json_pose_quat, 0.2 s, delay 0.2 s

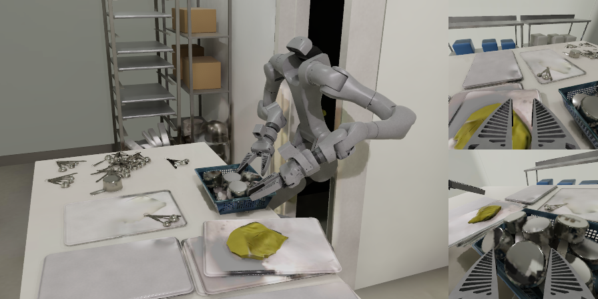R 278 126 105, 64 58 -50, 59 -79 -17, 104. L 409 450 176, 80 -26 -53, -31 -95 0, 39. Camera 969 1687 830, -32 -88 -34, -94 34 0
{"right": {"position": [0.278, 0.126, 0.105], "rotation": [0.226, -0.835, -0.233, -0.445], "gripper": 0.104}, "left": {"position": [0.409, 0.450, 0.176], "rotation": [0.076, 0.865, -0.139, 0.477], "gripper": 0.039}}

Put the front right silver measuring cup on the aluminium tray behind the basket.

{"right": {"position": [0.281, 0.131, 0.095], "rotation": [0.228, -0.835, -0.229, -0.445], "gripper": 0.064}, "left": {"gripper": 0.041}}
